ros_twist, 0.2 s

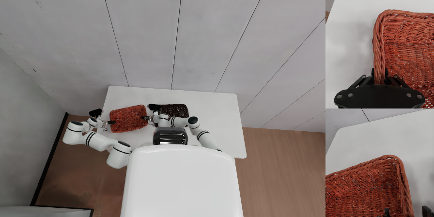R 407 189 76, 41 45 -80, 23 -89 -38, 59. L 340 451 70, 42 -11 -90, 25 -94 23, 12. Camera -198 37 1333, 48 2 -87, 6 -100 2

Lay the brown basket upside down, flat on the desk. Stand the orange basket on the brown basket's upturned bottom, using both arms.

right_twist: {linear: {x: -0.001, y: -0.003, z: 0.002}, angular: {x: 0.00, y: 0.00, z: 0.00}}
right_gripper: {position: 0.059}
left_twist: {linear: {x: 0.000, y: 0.000, z: 0.000}, angular: {x: 0.00, y: 0.00, z: 0.00}}
left_gripper: {position: 0.000}
